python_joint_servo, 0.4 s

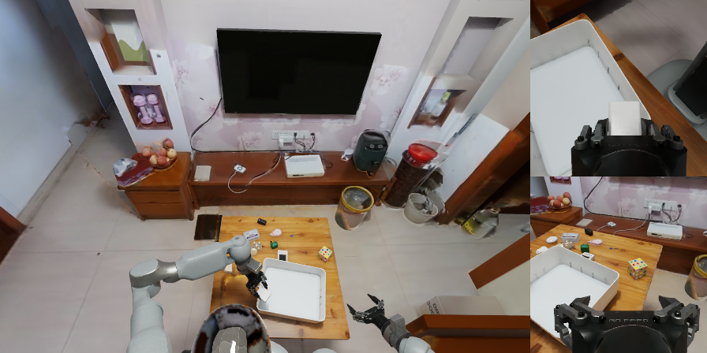R joints -108 63 84 113 15 -26 -66, 309 -451 240, 75 33 -57, 41 -91 0, 102. L joints 7 -60 50 -93 -6 23 73, 343 -53 150, -28 -38 -88, -81 59 0, 49. Camera -66 -45 1394, 68 0 -74, 3 -100 2
right.servo_j([-1.885, 1.108, 1.469, 1.979, 0.267, -0.456, -1.144])
right.gripper.move(0.102)
left.servo_j([0.129, -1.050, 0.877, -1.622, -0.113, 0.399, 1.275])
left.gripper.move(0.049)

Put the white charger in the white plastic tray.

left.servo_j([0.095, -1.182, 0.910, -1.523, -0.127, 0.435, 1.254])
left.gripper.move(0.005)
